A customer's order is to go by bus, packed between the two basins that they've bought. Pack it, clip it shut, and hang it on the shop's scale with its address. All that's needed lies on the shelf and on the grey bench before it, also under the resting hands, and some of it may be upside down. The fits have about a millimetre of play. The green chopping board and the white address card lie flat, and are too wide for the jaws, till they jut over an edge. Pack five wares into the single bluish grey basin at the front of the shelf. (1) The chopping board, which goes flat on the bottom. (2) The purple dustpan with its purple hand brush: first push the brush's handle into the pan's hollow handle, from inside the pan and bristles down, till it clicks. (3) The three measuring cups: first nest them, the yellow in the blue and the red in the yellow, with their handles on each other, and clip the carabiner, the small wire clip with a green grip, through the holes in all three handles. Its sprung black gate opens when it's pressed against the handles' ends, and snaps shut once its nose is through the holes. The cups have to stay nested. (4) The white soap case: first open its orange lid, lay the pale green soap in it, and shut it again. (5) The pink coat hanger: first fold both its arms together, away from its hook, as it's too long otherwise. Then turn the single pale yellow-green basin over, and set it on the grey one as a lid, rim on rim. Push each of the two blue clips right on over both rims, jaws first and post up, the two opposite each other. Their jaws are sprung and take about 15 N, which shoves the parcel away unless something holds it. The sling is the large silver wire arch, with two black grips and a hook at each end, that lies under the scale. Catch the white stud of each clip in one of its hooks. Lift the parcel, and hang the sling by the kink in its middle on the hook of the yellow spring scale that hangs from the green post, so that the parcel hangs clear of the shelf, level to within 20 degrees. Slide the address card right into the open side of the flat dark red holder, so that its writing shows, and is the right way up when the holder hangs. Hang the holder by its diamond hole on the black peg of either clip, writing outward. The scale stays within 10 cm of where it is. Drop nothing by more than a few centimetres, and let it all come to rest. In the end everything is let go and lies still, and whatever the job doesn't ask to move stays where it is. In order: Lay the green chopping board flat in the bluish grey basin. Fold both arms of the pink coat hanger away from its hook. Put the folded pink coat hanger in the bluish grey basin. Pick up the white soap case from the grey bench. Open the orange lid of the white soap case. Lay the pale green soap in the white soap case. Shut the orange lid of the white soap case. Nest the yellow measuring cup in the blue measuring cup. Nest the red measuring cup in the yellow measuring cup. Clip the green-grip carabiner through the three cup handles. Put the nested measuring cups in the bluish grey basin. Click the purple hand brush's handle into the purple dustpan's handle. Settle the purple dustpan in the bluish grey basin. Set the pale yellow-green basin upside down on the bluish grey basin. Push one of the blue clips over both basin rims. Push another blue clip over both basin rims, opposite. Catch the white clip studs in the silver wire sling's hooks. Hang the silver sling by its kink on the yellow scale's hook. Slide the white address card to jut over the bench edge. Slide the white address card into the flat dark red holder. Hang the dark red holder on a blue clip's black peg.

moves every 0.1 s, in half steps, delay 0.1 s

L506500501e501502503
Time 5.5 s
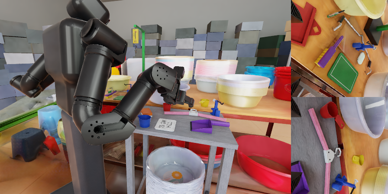C516 R549564434538557572588500453094e464553347 L393567552572561533540503408095e337545450

L522500505503506499500e506508511
L548498510508514497500e511516525
L573496513511520494500e516522538
L595494513513526495500e524526550
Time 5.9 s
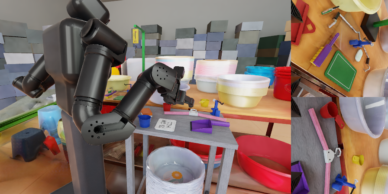C516 R549564434538557572588500453094e464553347 L401567553576558530532506406095e339548454

L615490511515532496500e529530563
L632484508519538495500e535530574
L644482500523544497500e541526581
L652480493527548499500e545522587
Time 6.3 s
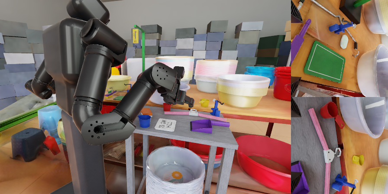C516 R549564434538557572588500453094e464553347 L427565555583554516507520402095e345553468

L654478483531550503500e549516592
L650480472535552509500e553508593
L645484463538556512500e556500597
L632490458544556515500e553490598
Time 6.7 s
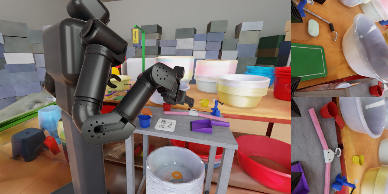C516 R549564434538557572588500453094e464553347 L457562550582557499469542415095e355554486

L615500457546554520500e550480594
L594512461548554525500e549472592
L574522471551552529500e546464588
L550532485553548534500e541456581
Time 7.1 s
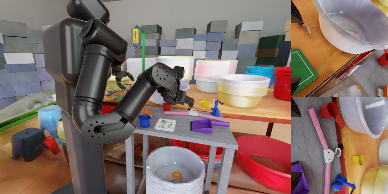C516 R549564434538557572588500453094e464553347 L477564542568573492433557453095e365549505

L529540500552544536500e535452574
L508544517551542538500e529448568
L489544535550536540500e524446561
L474540550547530538500e518446554
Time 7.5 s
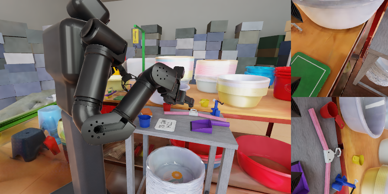C516 R549564434538557572588500453094e464553347 L479574545544589507410544497095e371539519

L463536558542526538500e513450545
L456528566540522537500e512452538
L454518565536518533500e506456531
L454512560528512530500e502462525
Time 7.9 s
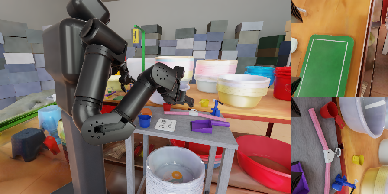C516 R549564434538557572588500453094e464553347 L470580557522593528404516522095e373530527

L460508552522508525500e503470519
L469504541516506518500e499478513
L481502524509504509500e497486507
L491500511e497494503
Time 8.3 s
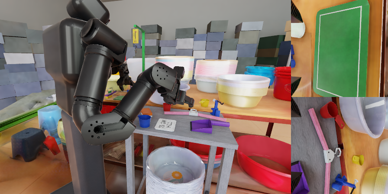C516 R549564434538557572588500453094e464553347 L463582566512592538404501528095e374526530

L497500503
hold
hold
hold
L502506505500500500475
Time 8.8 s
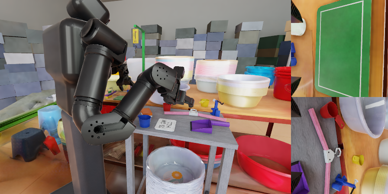C516 R549564434538557572588500453094e464553347 L463582566512591539404501528095e374525530

L504514511500500500475
L505520513499500502479
L505522513500500500490
L505520513
